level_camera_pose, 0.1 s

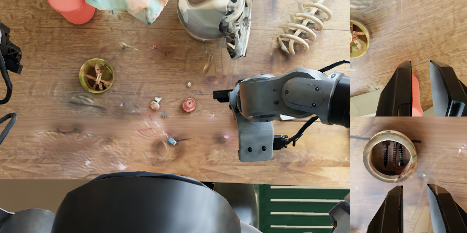R 108 651 49, 1 100 1, -100 2 -6, 17. L -249 563 115, 0 100 -1, -93 0 36, 14. Camera 705, -1 100 4, 100 1 0
R527663262501600501400502494017 L438641279500600499407500536014

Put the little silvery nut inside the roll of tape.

R521658264500600500401500510017 L438641279499600499407500536014
